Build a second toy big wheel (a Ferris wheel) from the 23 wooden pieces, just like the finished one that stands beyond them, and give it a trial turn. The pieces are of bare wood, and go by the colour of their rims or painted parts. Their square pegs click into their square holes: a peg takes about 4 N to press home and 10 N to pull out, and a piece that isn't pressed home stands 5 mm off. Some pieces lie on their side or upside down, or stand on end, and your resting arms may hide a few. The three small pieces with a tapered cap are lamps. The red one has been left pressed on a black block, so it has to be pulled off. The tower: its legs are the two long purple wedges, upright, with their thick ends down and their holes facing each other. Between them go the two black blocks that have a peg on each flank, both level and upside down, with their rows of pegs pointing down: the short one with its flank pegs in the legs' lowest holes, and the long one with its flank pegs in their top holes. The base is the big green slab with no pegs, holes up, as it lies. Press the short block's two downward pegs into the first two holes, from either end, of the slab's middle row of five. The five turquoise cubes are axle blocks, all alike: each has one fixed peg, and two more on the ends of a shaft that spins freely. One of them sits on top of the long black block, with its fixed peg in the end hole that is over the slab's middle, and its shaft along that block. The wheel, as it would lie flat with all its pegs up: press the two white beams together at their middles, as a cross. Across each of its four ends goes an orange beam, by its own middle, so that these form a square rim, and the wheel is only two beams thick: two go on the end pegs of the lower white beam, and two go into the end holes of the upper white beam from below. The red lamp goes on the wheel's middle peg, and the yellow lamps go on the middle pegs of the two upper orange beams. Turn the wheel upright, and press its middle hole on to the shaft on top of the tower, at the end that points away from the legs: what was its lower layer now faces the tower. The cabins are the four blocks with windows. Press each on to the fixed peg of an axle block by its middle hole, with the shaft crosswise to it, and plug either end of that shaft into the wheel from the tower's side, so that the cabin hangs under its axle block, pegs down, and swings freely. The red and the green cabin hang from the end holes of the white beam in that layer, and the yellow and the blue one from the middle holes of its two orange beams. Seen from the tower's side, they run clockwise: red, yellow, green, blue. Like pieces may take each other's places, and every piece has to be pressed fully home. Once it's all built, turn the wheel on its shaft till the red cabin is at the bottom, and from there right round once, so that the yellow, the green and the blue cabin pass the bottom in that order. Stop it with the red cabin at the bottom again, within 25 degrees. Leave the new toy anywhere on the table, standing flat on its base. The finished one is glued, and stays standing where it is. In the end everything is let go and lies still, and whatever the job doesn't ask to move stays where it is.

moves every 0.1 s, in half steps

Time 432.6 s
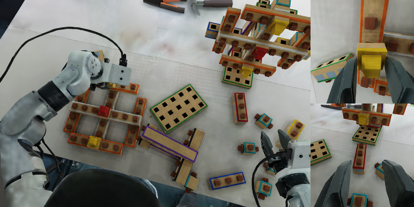C568 R570639284493531595600501507039e566589212 L465657327516596522485524404030e433611278

L500496502
hold
hold
hold
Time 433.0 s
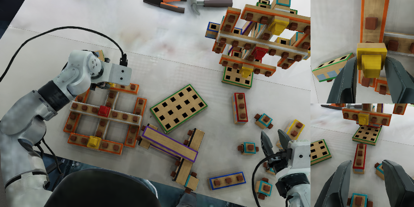C568 R570639284493531595600501507039e566589212 L465657328515596522484525404030e433611278

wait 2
L500502500
L500506500
L498510500
L498514500
L498516500
L500516500
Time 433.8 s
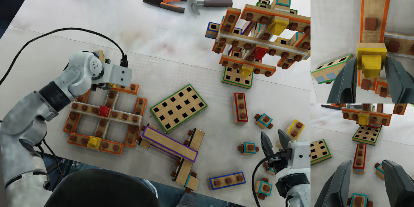C568 R570639284493531595600501507039e566589212 L465658328515596522483525405030e433611278

L500512502
L502510502
L503510503
L505512503
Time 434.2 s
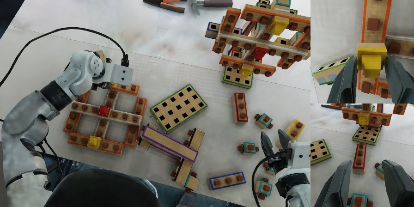C568 R570639284493531595600501507039e566589212 L466658328516596523484525405030e434611279

L504512501
L506514501
L506514501
L506514501
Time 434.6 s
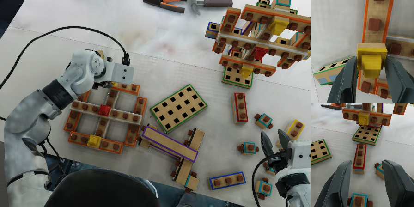C568 R570639284493531595600501507039e566589212 L467658329515596523484525404030e435612279

L504514499
L502514498
L502514498493502514490
L503514497483502526490
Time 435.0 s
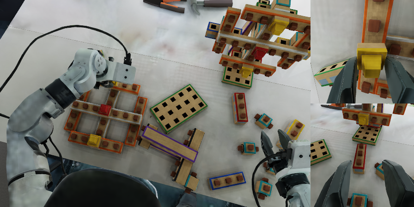C568 R570639284493531595600501507039e566589212 L467658329512597521483523404030e438611280

L498516498479500535490
L493514495475500536490
L491514496476498538490
L489514496476498538490
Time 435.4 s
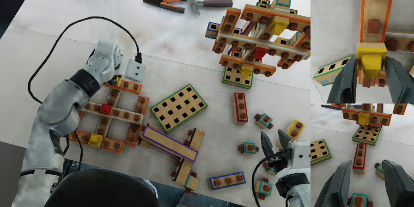C568 R570639284493531595600501507039e566589212 L469659330493599510479508403030e451609283

L484514493483498524490
L472510492490496512490
L474508495495498505490
L481506496497496505490
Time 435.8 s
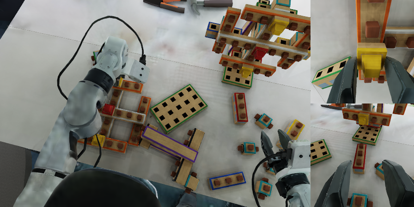C568 R570639284493531595600501507039e566589212 L470660329486599504477501403030e463609282

L481506496497496505490
L481506496497496505490
L483506496499496504490
L485506497499496504490
